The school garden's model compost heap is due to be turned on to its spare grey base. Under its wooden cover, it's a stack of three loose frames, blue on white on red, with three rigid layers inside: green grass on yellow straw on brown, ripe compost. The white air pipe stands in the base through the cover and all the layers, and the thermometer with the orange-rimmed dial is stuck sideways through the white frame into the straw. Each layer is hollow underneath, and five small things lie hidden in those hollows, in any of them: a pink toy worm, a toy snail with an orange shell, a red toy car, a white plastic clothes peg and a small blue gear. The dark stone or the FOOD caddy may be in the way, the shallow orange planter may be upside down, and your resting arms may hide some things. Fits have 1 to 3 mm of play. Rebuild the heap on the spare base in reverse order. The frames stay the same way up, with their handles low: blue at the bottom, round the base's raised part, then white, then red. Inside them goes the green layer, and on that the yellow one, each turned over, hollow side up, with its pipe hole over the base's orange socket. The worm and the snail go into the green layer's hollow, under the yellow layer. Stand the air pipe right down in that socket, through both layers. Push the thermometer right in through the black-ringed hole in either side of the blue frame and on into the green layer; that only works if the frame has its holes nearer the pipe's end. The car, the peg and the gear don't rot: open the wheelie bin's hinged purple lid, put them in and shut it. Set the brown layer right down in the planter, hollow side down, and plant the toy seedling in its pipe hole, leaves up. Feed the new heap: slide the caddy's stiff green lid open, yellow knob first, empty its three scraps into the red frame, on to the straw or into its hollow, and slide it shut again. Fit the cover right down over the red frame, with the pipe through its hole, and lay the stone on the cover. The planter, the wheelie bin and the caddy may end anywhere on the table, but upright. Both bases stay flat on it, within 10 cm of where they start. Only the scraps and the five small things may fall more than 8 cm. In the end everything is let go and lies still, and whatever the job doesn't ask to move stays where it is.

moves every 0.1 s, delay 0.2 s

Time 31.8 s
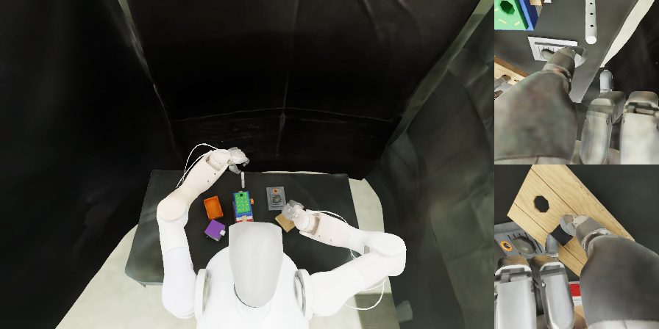C556 R559819380531591529559505420014e621734310 L493790437507599515556484582031e431732346

R509509499500504499490e501505498
R531529496500514495490e502516494
R548542490499520491490e503522491
R541535487499515492490e502518491
R518515493500506496490e501507495
R504502498
R500499500
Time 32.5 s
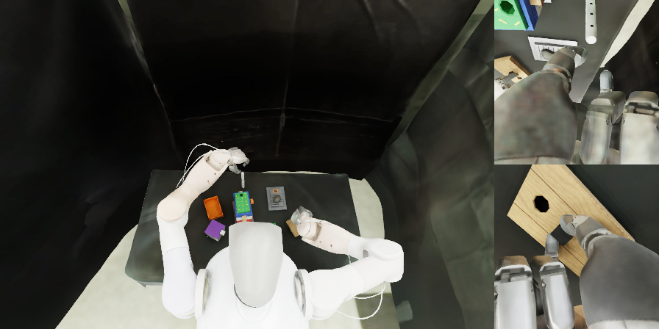C556 R575833376546587519539500408014e622740307 L493790437507599515556484582031e431732346

hold
hold
R500502500
R500503500
R500504500
R500503500501501500490
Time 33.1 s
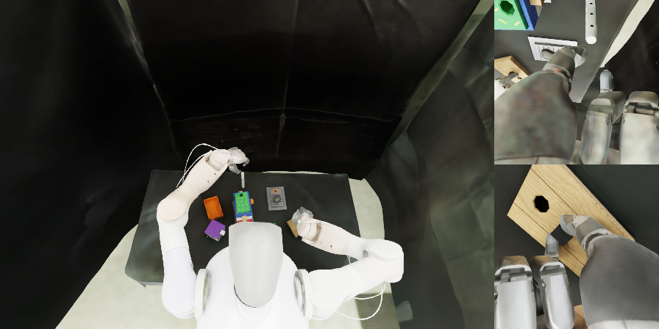C556 R575833376546587519539500408014e622741307 L493790437507599515556484582031e431732346

R500503499
R499504499
R500504499
R500500500
R500500500
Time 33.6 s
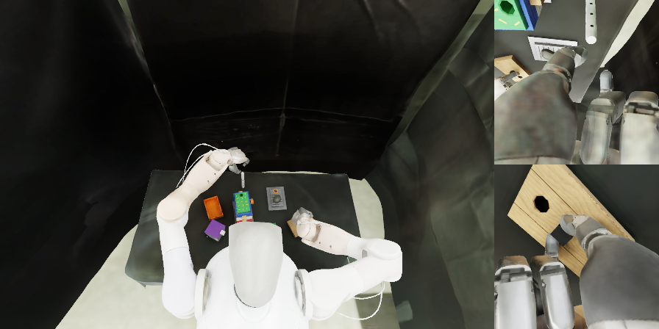C556 R575834376546586521538501408014e622741308 L493790437507599515556484582031e431732346

hold
R500500499
hold
R500500499500500500514
R500499499500500500507
R501498500500500500511
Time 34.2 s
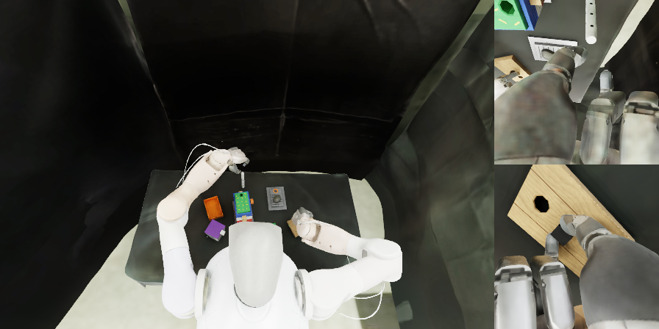C556 R575834376546586520538501408014e622741308 L493790437507599515556484582031e431732346

R501497500501500500508
R501497500501500500512
R502497501500500500509
R501495501
R500493500
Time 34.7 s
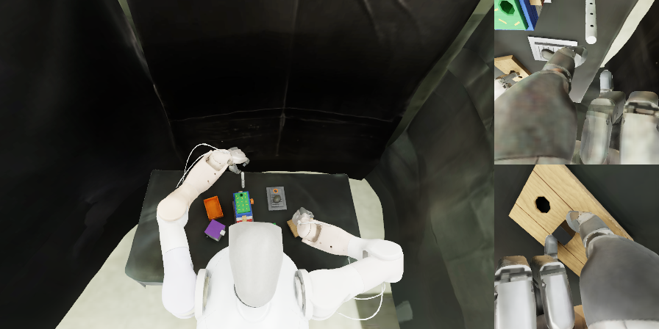C556 R576834376546586520538501408030e622741307 L493790437507599515556484582031e431732346

R500491500
R501489501
R500484501
R500481500
R500477500
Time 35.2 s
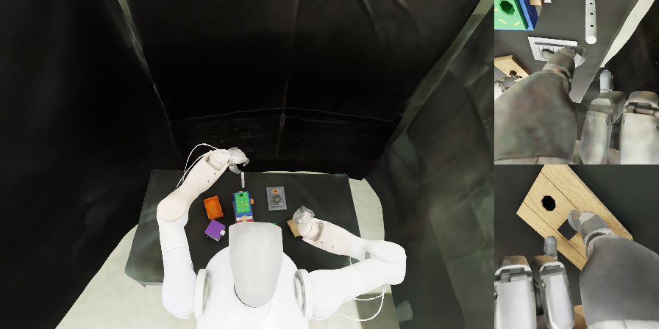C556 R576828376546586520539501408031e623739305 L493790437507599515556484582031e431732346

R500474501
R501485501
R501496501
hold
hold
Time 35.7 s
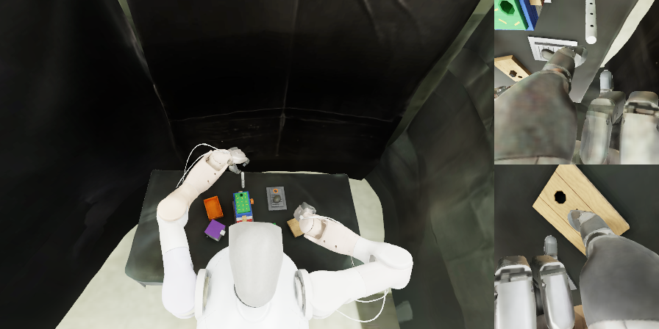C556 R576820376546586520538501408031e624737302 L493790437507599515556484582031e431732346

R499500502e499501502
R498503509499500501500e497503507
R495507519497500504500e494506514
R490509526495501506500e490509520
R485510531494501509500e486512524
R478511535493501512500e483516526
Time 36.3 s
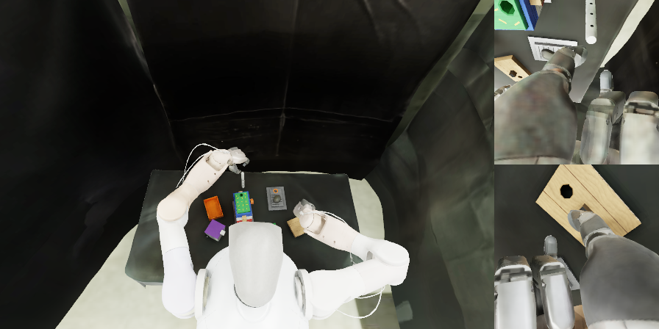C556 R574822383542589516537499407031e622740307 L493790437507599515556484582031e431732346

R472510536492502515500e480520526
R465509534492502518500e477523524
R463508531492502520500e476524521
R462508526492503522500e475525518
R464507521493503521500e476525514
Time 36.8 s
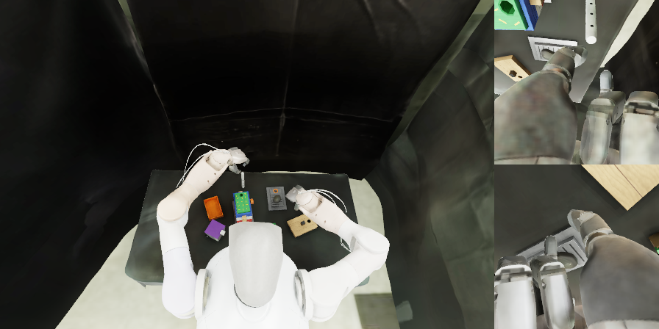C556 R559827402512599502535497406031e612750320 L493790437507599515556484582031e431732346

R468507516493503520500e477523511
R474506512494504517500e481519507
R481504508496503513500e485515504
R489503503498501508500e492508502
R496501501e497503501
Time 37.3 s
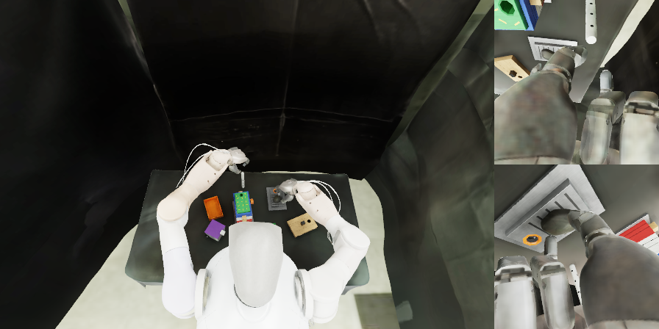C556 R544830411478597492529499404031e602760326 L493790437507599515556484582031e431732346

hold
hold
hold
hold
R501502500500500500538
R503504499500500500538
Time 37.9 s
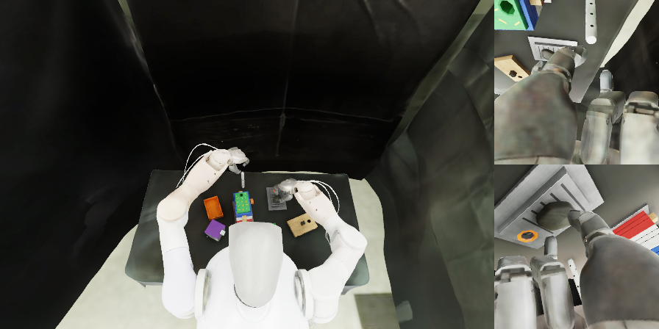C556 R543830412475596492529499404031e600762326 L493790437507599515556484582031e431732346

R504505499500500500519
R505505500
R503502500
R501502500
R501504500
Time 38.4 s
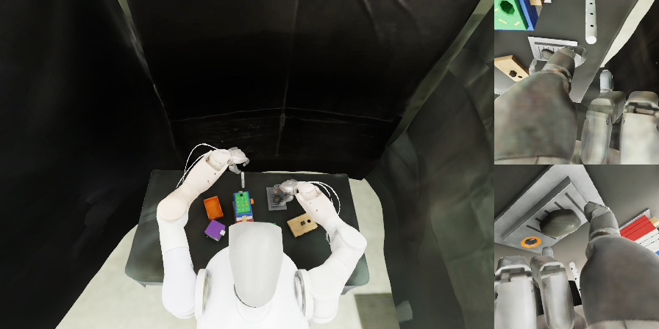C556 R545832411475596491529499404068e600762326 L493790437507599515556484582031e431732346

R500505500
R499504500
R500503500
R500503500
R500504500
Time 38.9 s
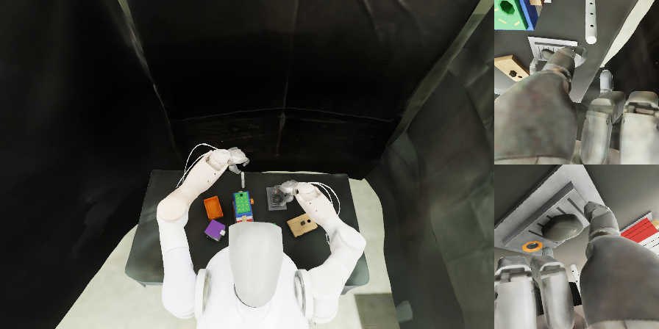C556 R545834411475596491529499404068e599763326 L493790437507599515556484582031e431732346

R500504500
R500504500
R499504500
R500502500
R499500500500500500492
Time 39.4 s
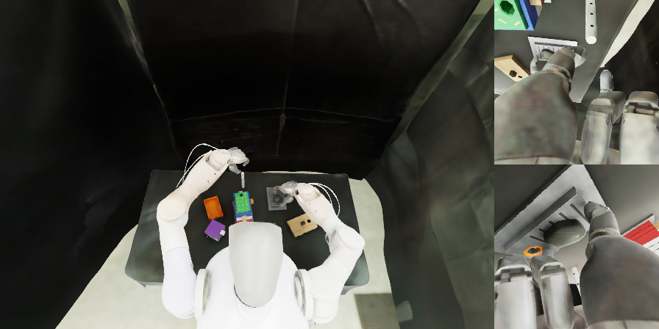C556 R545836411475596491529499404068e599763326 L493790437507599515556484582031e431732346

R499500500500500499492
R498500500500500499489
R498500500500500500492
R499501501500500500489
R499501501500500500493
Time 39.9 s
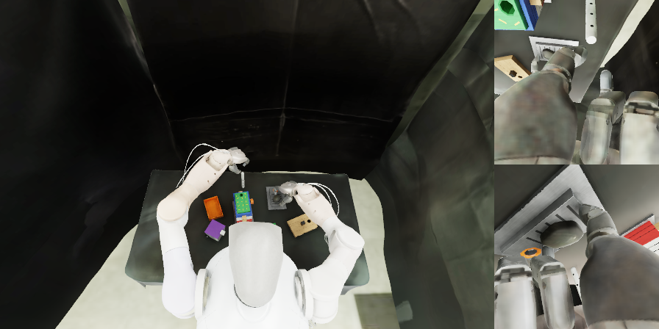C556 R544836411475596491529499404053e598763326 L493790437507599515556484582031e431732346

R499501501500501500460
R500501500500501499460
R501501500500500499463
R501501499500500500463
R501501500500500500463
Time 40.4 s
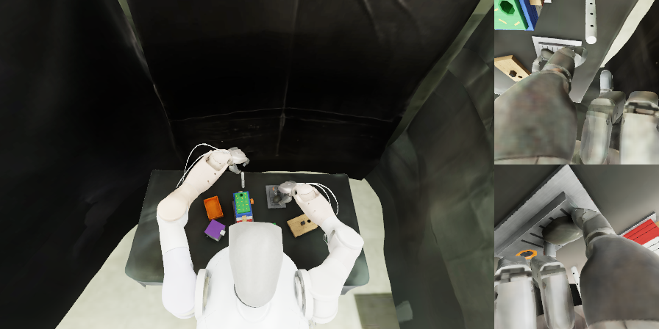C556 R543836412475596491529499404041e598763327 L493790437507599515556484582031e431732346

hold
hold
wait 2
R501499500
R500497500
R500495500
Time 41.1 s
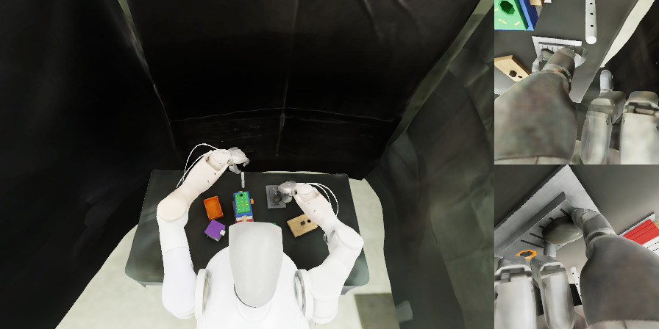C556 R543836412475596491529499404041e598763327 L493790437507599515556484582031e431732346

R501494501
R501491501
R500488500
R500483501
R500480501
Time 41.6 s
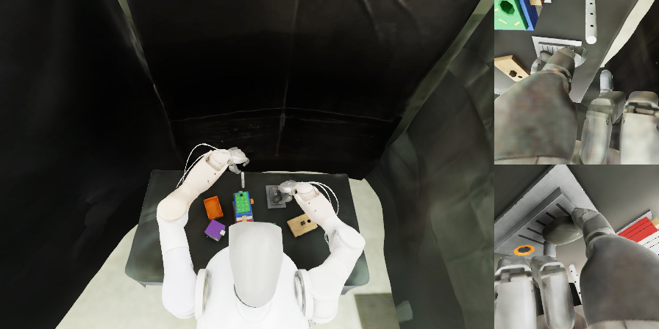C556 R543832411475596491529498404041e599762326 L493790437507599515556484582031e431732346

R501487501
R501496501
hold
hold
hold
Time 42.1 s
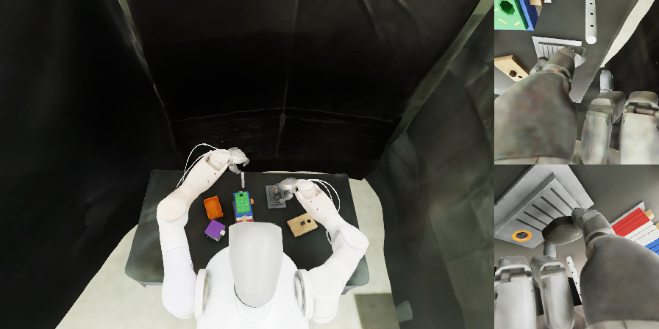C556 R543827411475596491529498404041e602759326 L493790437507599515556484582031e431732346

R500495501e501497501
R498483503502499500490e505489502
R496468504504498500490e509478504
R497456502504498499490e513469503
R499452498503499499490e516464501
R502453492e517461497
R505456486e518461492
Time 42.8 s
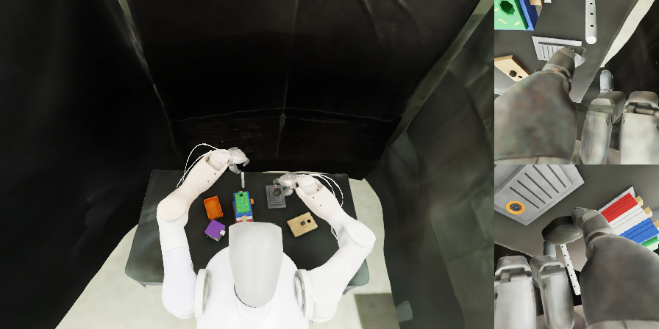C556 R541809411476597495532502405041e607748326 L493790437507599515556484582031e431732346

R507462482499501499490e517464488
R508470480498503500490e515469486
R508478480497503501490e513475486
R506484484497503501490e510483488
R504490491e506491492
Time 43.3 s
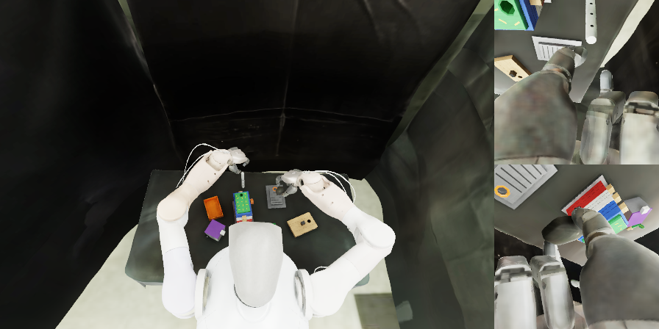C556 R544791401475597492529500404041e614731321 L493790437507599515556484582031e431732346

R502497497e502497497
hold
hold
hold
hold
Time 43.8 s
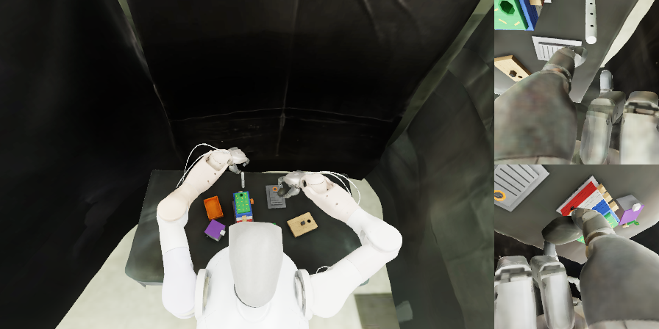C556 R544789399475596491527499404041e617728318 L493790437507599515556484582031e431732346

R502508497500500499490e501501499
R508529489501500497490e504504495
R515554475502500495490e508507489
R518571459502500494490e511510485
R516575443501499496490e512511482
R511570429499499500490e512511479
R506557423498499503490e511509479
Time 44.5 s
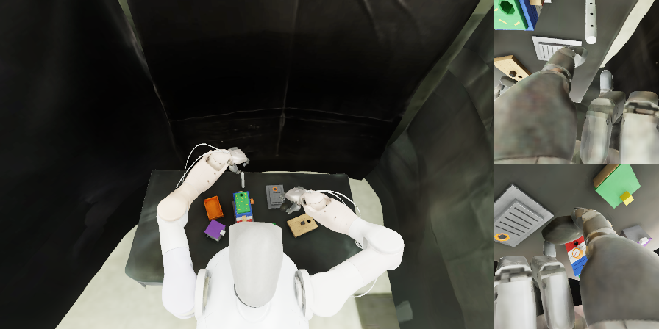C556 R551818381483598494528499404041e620731312 L493790437507599515556484582031e431732346

R500540427498499505490e509507481
R496525440498500506490e507506484
R496513464498501504490e504504490
R499504487e501501497
R500500497
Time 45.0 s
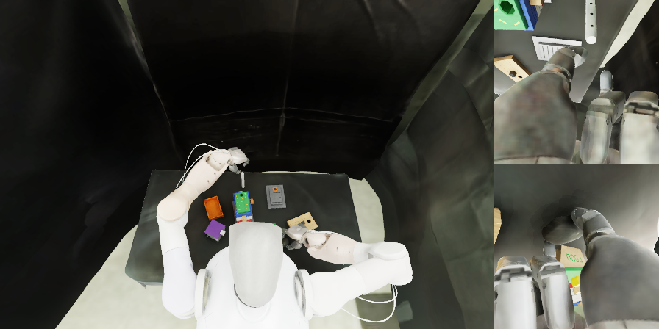C556 R549838348475596491529498404041e624735304 L493790437507599515556484582031e431732346

hold
hold
hold
R500502500
R500504500
R500504500
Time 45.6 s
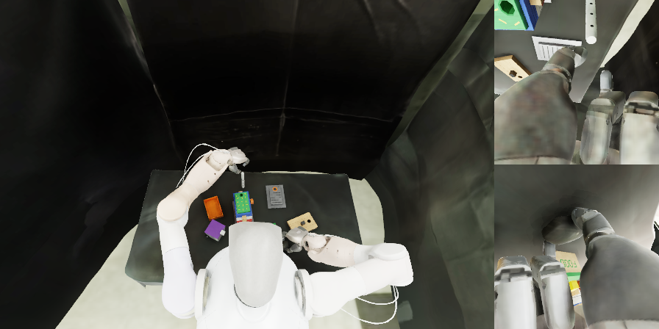C556 R549838348475596491528498404041e624735303 L493790437507599515556484582031e431732346

R500503500
R500503500
R500503500
R500504500
R500500500
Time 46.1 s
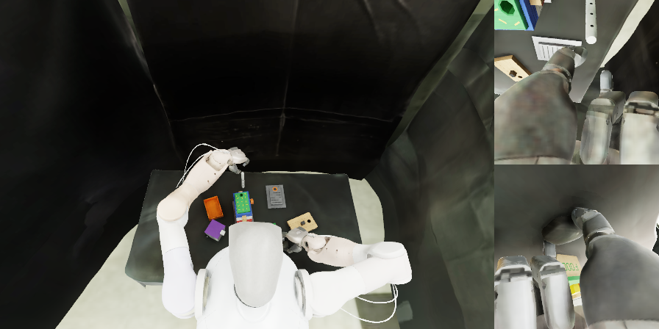C556 R549840348475596491529499404041e624736305 L493790437507599515556484582031e431732346

R500500500
R500503499
hold
hold
R501500499500500500514
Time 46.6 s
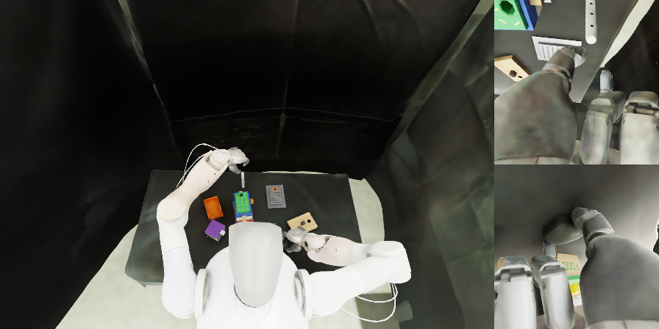C556 R549840348474596491529499404041e623736305 L493790437507599515556484582031e431732346

R501499499500500500507
R502500499500500500515
R502500500500500500509
R502500500500500500513
R502500499500500500509
